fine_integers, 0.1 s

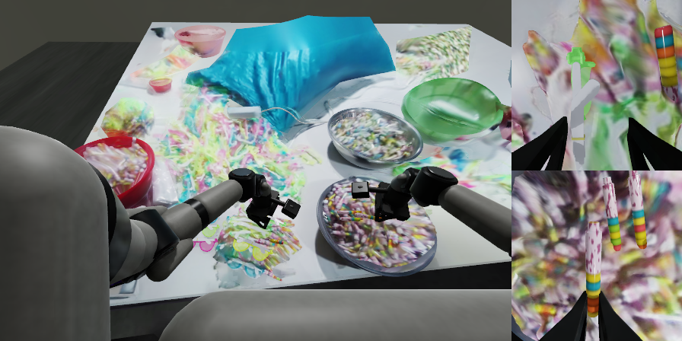R 467 -294 154, 3 9 -100, 97 -26 0, 9. L 506 21 79, -8 -15 -98, -90 44 1, 49. Base. Camera 61 58 757, 70 0 -71, 0 -100 0
46673,-29378,15394,-24469,-18840,-1135,863,50609,2107,7949,15815,-25349,1278,4855,0,0,0

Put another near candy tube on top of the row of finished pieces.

46665,-29377,15378,-24445,-18851,-1105,288,50773,1729,9896,15798,-25350,1450,4959,0,0,0
